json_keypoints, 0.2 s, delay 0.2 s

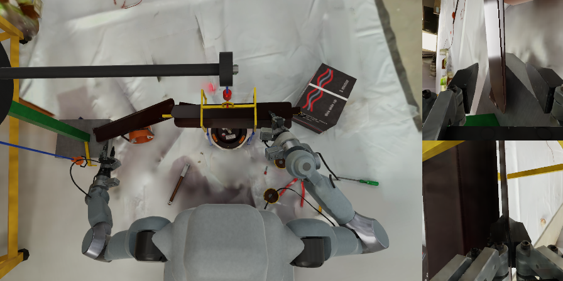R 460 -169 454, 78 23 -58, 58 4 81, 2. L 384 626 120, 93 3 -37, -35 -28 -90, 49. Camera 127 -7 1591, 19 7 -98, 1 -100 -6
{"right": {"points": [366.2, -196.6, 523.2, 453.9, -169.1, 445.3, 466.7, -168.2, 463.2]}, "left": {"points": [272.8, 622.2, 164.3, 372.1, 616.7, 88.7, 396.2, 635.9, 150.6]}}

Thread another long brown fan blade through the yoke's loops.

{"right": {"points": [366.9, -197.2, 523.6, 450.4, -170.5, 439.7, 471.5, -169.0, 468.9]}, "left": {"points": [272.6, 622.5, 164.2, 371.8, 616.8, 88.4, 396.1, 636.3, 151.0]}}
